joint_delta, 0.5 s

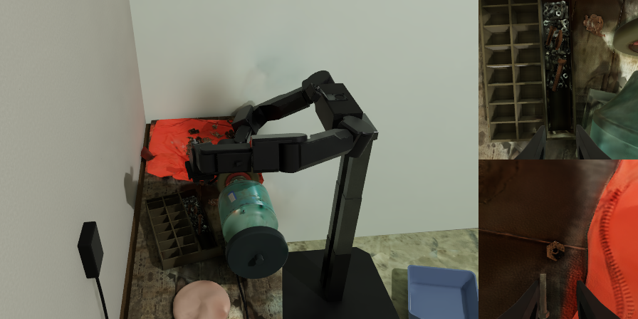R joints -58 15 78 -90 -53 -62 71, 510 -40 18, 43 4 -90, 14 -99 2, 29. L joints 110 -40 -121 48 105 -73 -60, 550 289 262, 8 -36 -93, -98 -20 0, 24. Camera 559 1501 1177, -10 -82 -56, -99 12 0

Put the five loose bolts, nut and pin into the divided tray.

R509491496500500501499502 L500500500500500500500501
